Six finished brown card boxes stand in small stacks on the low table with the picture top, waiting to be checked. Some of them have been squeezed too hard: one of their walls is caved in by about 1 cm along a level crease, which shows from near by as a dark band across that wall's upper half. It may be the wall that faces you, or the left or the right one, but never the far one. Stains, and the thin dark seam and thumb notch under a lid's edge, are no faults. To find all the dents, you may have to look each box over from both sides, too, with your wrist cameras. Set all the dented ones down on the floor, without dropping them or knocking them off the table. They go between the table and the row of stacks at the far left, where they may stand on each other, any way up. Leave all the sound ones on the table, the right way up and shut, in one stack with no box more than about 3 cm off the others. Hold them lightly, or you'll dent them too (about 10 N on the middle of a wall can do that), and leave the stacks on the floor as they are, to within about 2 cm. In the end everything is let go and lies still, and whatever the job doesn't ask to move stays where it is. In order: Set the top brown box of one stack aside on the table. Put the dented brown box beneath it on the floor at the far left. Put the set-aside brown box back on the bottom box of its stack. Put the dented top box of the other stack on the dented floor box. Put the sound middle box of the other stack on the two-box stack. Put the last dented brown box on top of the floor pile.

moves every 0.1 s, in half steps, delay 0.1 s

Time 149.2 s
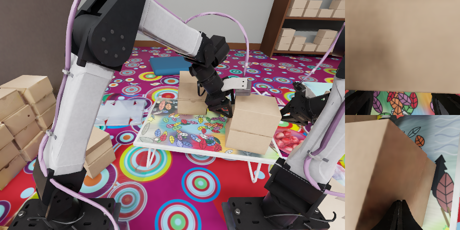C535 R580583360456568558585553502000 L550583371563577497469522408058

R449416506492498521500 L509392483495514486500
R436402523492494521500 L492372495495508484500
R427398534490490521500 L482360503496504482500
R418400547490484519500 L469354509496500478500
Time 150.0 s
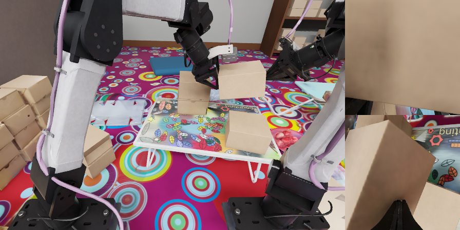C535 R566555375449568553584551515000 L536563383562578504482520404058

R413456583491474513500 L469384536502494472500
R410472591491474513500 L470398544506494470500
R410486593491474511500 L474414552508496471500
R408504593491474511500 L475438558508498471500
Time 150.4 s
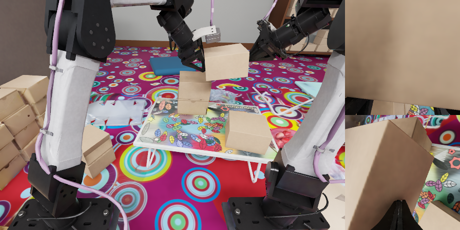C535 R555547391442567546581552527000 L524553394563576514495522403058

R406512595491474509500 L479448564510500471500
R406520593493476507500 L482468567510502473500
R406526593495478508500 L484478569512504475500
R415542577497482508500 L495492560514508475500
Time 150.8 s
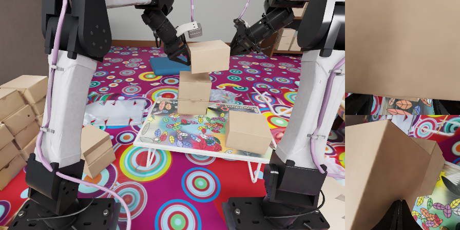C535 R544549407437568538577552536000 L512554406563575521507522403058

R424552568499486508500 L506500555516512475500
R440560545497488508500 L521502538518514475500
R449562532497490508500 L530508525516516477500
R457554514497492508500 L537502513516516479500
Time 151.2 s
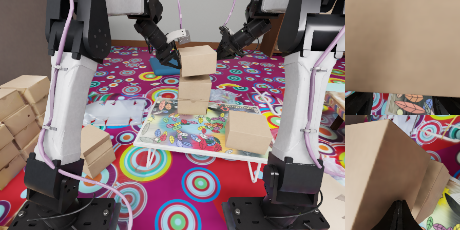C535 R537557417435568535576552539000 L505561414563574524511522403058

R461552505495492508500 L540492505514516479500
R468546501495492508500 L538486503514516479500
R472538502496492506500 L534482503514514481500
R484534503496494504500 L520486502509510487500
